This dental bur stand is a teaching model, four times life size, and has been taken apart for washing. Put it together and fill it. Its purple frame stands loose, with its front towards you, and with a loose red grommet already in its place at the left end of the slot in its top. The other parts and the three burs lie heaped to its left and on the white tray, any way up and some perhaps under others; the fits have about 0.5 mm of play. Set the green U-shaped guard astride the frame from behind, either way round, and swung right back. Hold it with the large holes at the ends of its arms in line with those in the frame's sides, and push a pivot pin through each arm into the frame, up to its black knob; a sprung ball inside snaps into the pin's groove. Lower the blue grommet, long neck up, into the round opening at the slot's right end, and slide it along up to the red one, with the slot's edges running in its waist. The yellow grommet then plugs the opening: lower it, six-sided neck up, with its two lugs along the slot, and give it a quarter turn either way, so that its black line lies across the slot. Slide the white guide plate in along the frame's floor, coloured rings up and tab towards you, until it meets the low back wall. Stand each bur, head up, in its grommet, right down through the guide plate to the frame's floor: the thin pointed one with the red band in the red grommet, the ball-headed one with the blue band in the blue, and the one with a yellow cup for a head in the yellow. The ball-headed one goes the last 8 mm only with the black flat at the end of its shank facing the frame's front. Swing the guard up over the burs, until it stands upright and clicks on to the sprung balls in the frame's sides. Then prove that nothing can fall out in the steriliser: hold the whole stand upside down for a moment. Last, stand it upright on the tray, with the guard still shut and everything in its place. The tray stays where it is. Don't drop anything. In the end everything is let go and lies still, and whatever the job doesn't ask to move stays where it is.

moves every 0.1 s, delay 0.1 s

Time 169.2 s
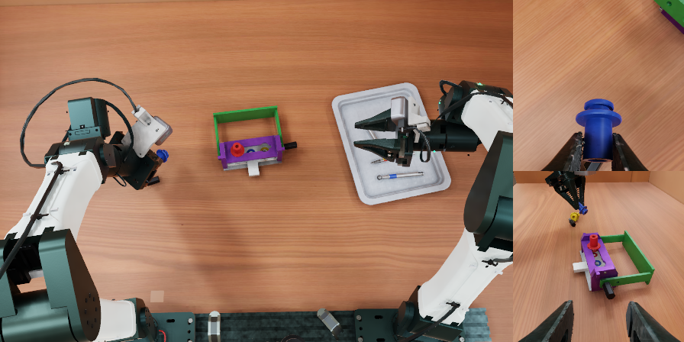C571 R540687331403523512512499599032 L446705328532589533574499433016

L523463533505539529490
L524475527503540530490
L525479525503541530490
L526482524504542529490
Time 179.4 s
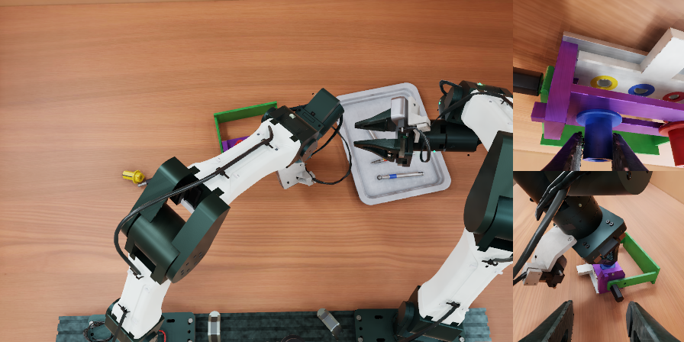C571 R540687331403523512512499599032 L500711339477586545412501453017

L494499490
L496496492500501500491
L491495493500500499491
L486495492500500499495
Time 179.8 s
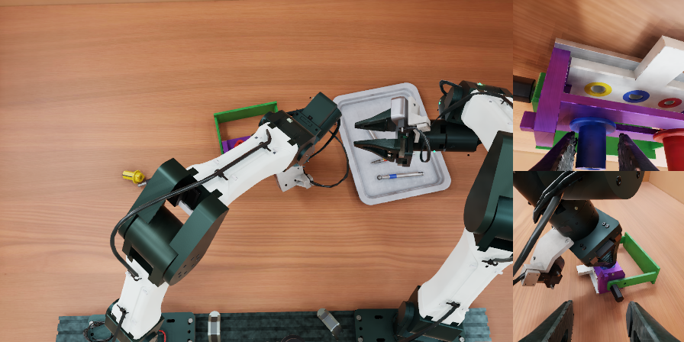C571 R540687331403523512512499599032 L499712338476586545412500453022

L484494494
L483494495
L482495497
L483495497
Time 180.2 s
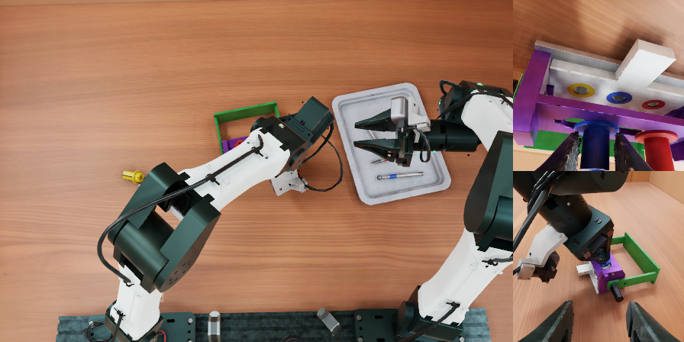C571 R540687331403523512512499599032 L497712336477586546412502453020

L485495497
L486495497
L486495497
L486495497
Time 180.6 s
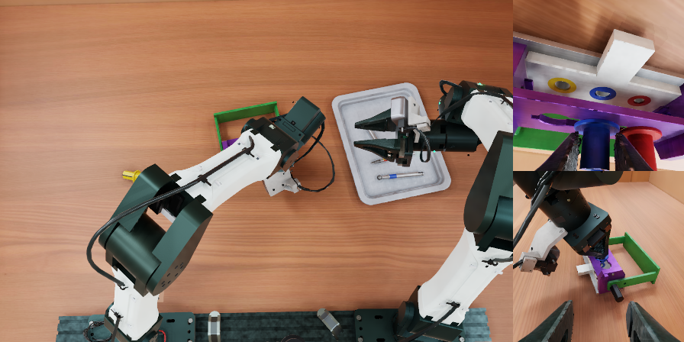C571 R540687331403523512512499599032 L493712336477586545412502453020

L488495497
L491495497
L491495497
L491495497
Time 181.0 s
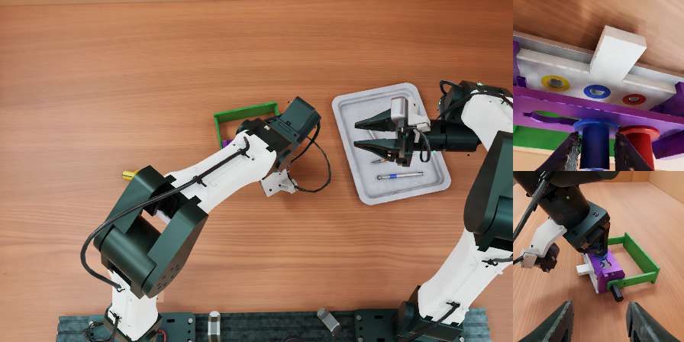C571 R540687331403523512512499599032 L492712336478586546412502453020

L491495498
L491495498
L492496499
L494497499
L496499499
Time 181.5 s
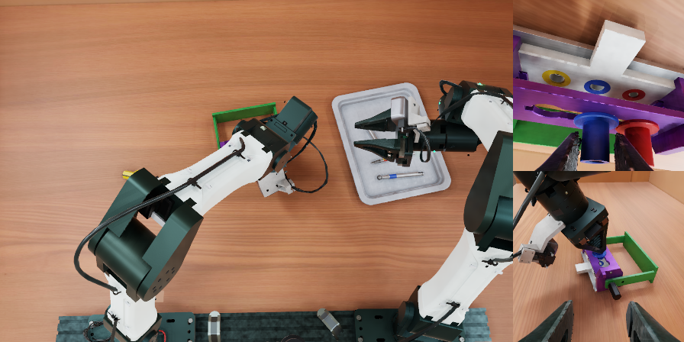C571 R540687331403523512512499599032 L491711335479586546411503454020

L497500500
L498500500
L498500500
L498500500
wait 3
L504500500500500500509
L508500500499500500509
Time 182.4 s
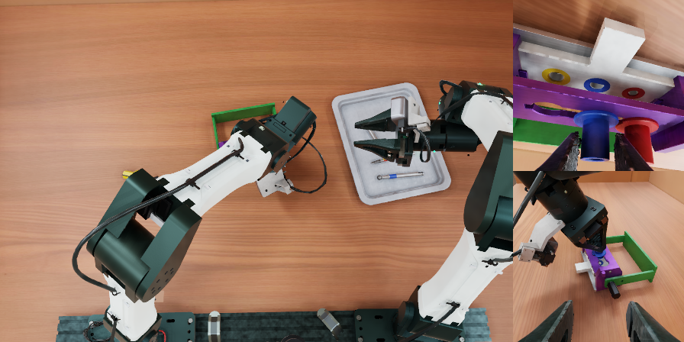C571 R540687331403523512512499599032 L490711335478586546411502454022

L510500500
L511500502
L513495502501501497500
L513490500501501497500
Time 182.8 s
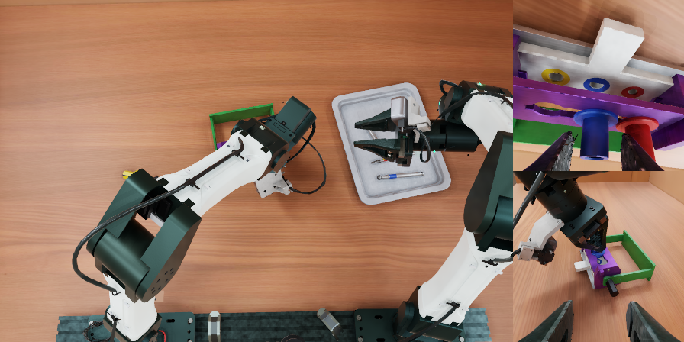C571 R540687331403523512512499599032 L490711335477586545411500454028

L514485499501501497500
L514479499501500496500
L517467499503500495500
L519457498504500495500
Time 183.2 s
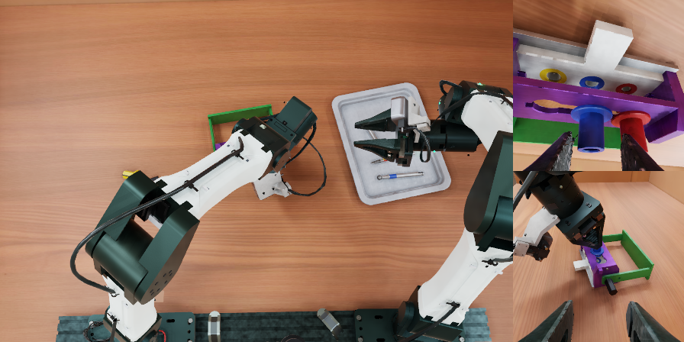C571 R540687331403523512512499599032 L488708332474587542411496454028

L508464503503491490506
L495477508502483486506
L477492508499471482500
L465500506497463479500
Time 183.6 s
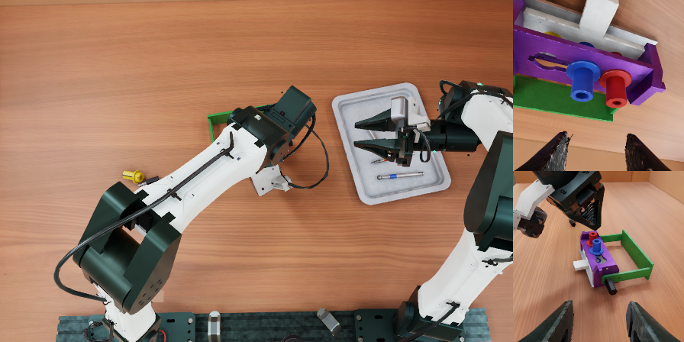C571 R540687331403523512512499599032 L483700332472588538419499442034

L463503502498458477500
L465506498498456476500
L466512490496455476500
L467517487495454477500
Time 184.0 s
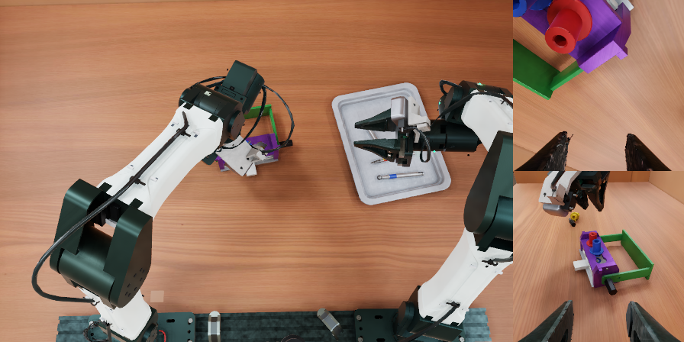C571 R540687331403523512512499599032 L467700334472592527449509415034

L471518484495454478500
L474518484496453478500
L478519483497453479500
L480519484497454479500
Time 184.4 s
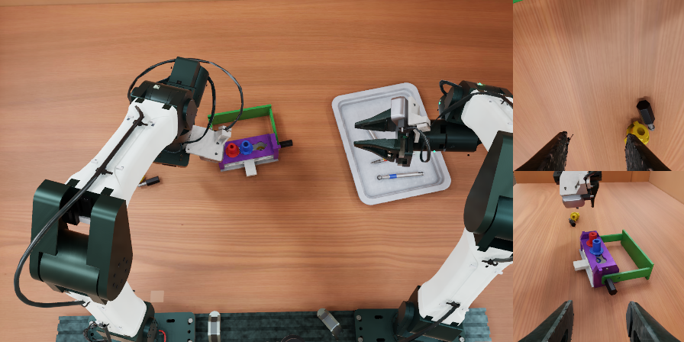C571 R540687331403523512512499599032 L451705329478597510496510401034

L486519484497459481500
L491518487498463483500
L499514492500471486500
L503511497501477488500
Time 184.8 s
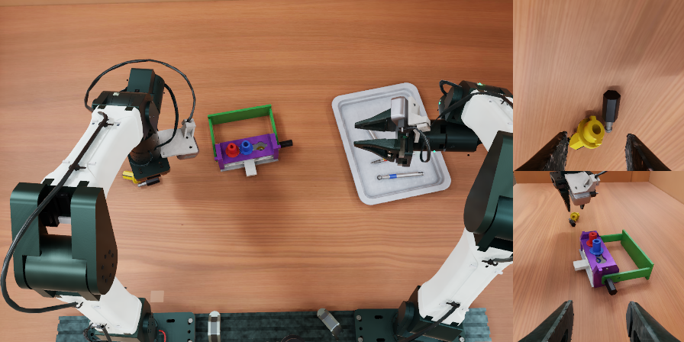C571 R540687331403523512512499599032 L441711322489599498542502409034

L508506501501486490500
L510503504502492492500
L512501506502496493500
L512501505502497494500
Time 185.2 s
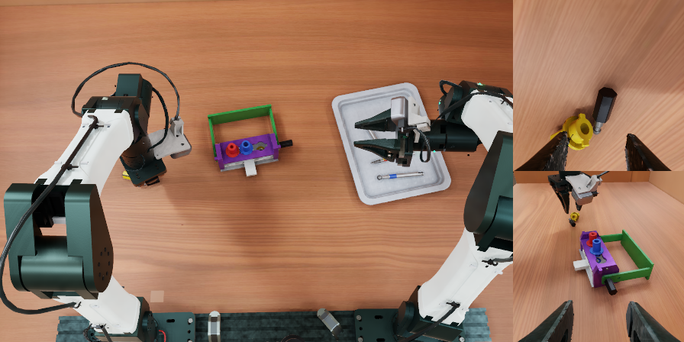C571 R540687331403523512512499599032 L440713321493600497551501414034

L511501506502498495500
L511501506502498495500
L509501505502499496500
L507501503501499497500
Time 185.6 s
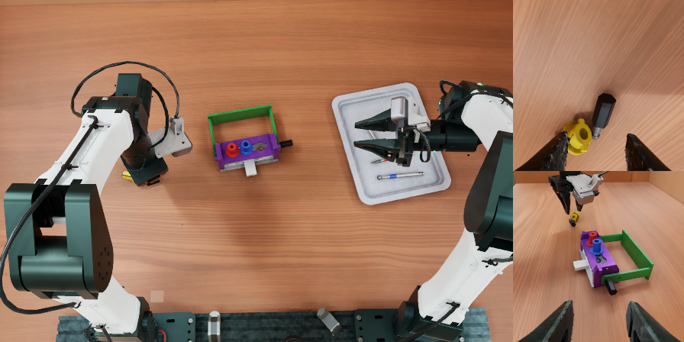C571 R540687331403523512512499599032 L441713321495600498553501415034

L504501502
L502501501
hold
hold
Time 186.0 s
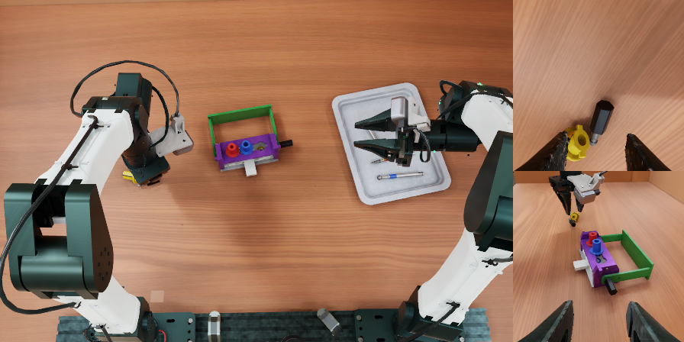C571 R540687331403523512512499599032 L442713322498600498554500416034

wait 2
L500505498500509499500
L500510496501517498500
L500515492500521498500
L499516489499521498500
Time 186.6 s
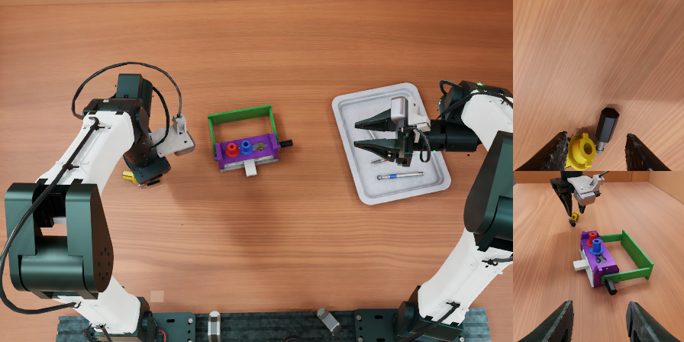C571 R540687331403523512512499599032 L442714323499600501548501412034

L499515492499516498500
L499513493498510499500
L498512494498505499500
L497511494498503500500
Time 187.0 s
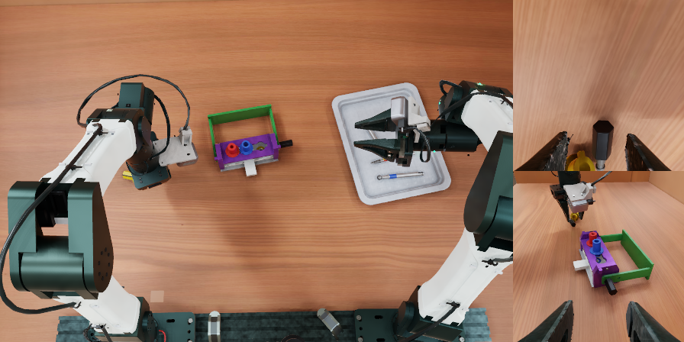C571 R540687331403523512512499599032 L443718322500600502535502406034

L497513493497502500500
L497514493496502500500
L497516492496502500500
L497516492496502500500
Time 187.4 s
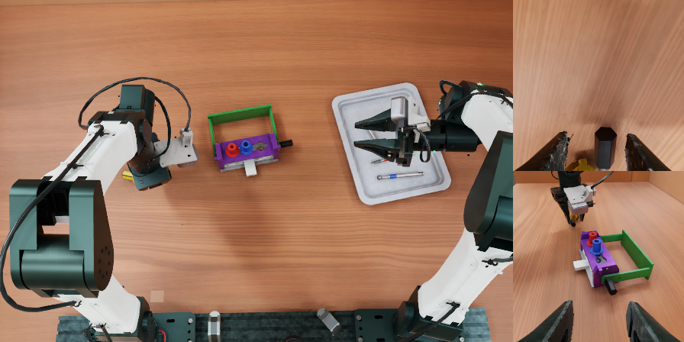C571 R540687331403523512512499599032 L443720322501600503534503406034

L497513492496501500500
L497510492496501500500
L497508493497501500500
L497508493497501500500
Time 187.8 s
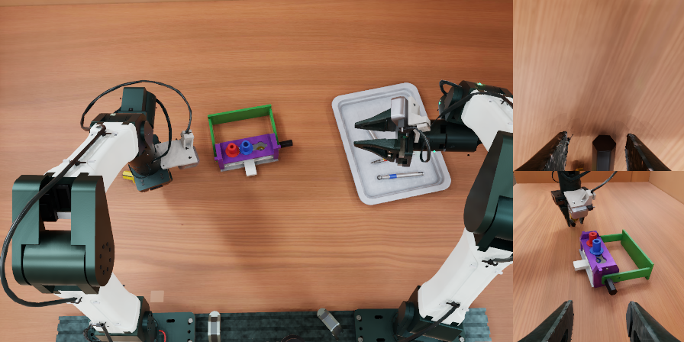C571 R540687331403523512512499599032 L443722322501600503534502406034

L497507493497501500500
L497507493497501500500
L497506494
L498504496
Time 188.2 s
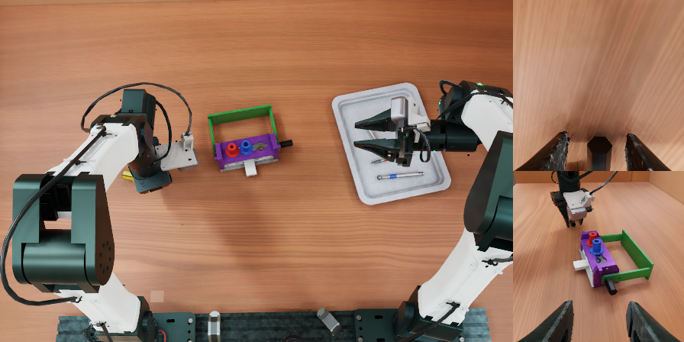C571 R540687331403523512512499599032 L443723321501600501534501406034

L499502499
hold
hold
L500501500500500500466
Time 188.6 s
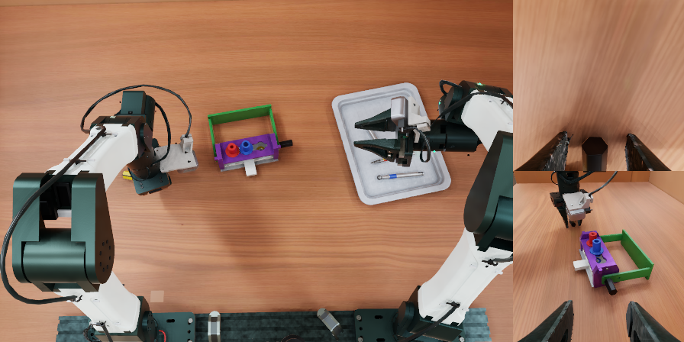C571 R540687331403523512512499599032 L443723320501600500533500406034

L500501500500500500466
L499501501500500500486
L499501500500500500486
L499500500500500500486
